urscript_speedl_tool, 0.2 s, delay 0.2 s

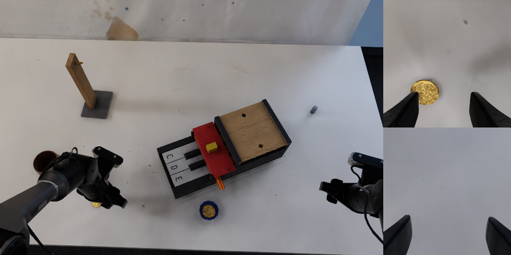R 376 756 201, 11 96 27, 94 -1 -34, 70. L -236 827 222, -2 100 -1, 89 1 -45, 49. Camera 875, 0 89 46, 100 0 0

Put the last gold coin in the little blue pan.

speedl(in_tool([0.000, 0.000, 0.000, 0.00, 0.00, 0.00]), a=5) # right
rq_move(77) # right
speedl(in_tool([-0.015, -0.029, 0.006, 0.01, 0.02, 0.06]), a=5) # left
rq_move(131) # left
